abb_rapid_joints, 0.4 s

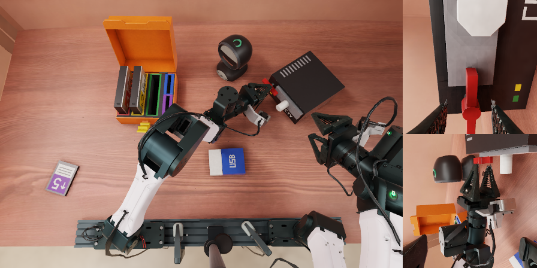R joints -24 45 35 -33 -41 58, 257 -247 212, 78 37 -51, -46 -22 -86, 72. L joints -39 143 75 59 21 94, 437 -175 70, 50 -86 -14, -6 12 -99, 37. Camera 58 28 787, 31 1 -95, -1 -100 -2
T_ROB_R: MoveAbsJ [-23.7,44.7,35.3,-33.1,-41.3,58.5], vmax, fine, tool0;
T_ROB_R: g_MoveTo 71.6;
T_ROB_L: MoveAbsJ [-38.7,142.5,74.9,58.5,21.2,93.9], vmax, fine, tool0;
T_ROB_L: g_MoveTo 37.5;

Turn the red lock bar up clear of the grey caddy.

T_ROB_R: g_MoveTo 71.9;
T_ROB_L: MoveAbsJ [-39.1,144.5,79.0,55.7,19.4,93.7], vmax, fine, tool0;
T_ROB_L: g_MoveTo 37.6;
